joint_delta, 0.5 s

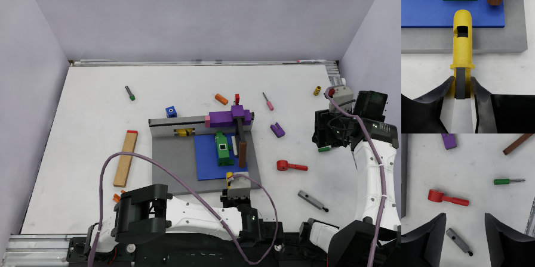R joints -17 67 64 -51 -18 -22, 276 -351 200, 63 13 -77, 19 -98 -1, 49. L joints -90 122 90 -60 -58 -95, 129 -89 75, 85 3 -52, 5 -100 4, 20. Camera -168 9 954, 52 0 -86, -1 -100 0

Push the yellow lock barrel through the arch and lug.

R500500500500500500501 L513499476512483514480
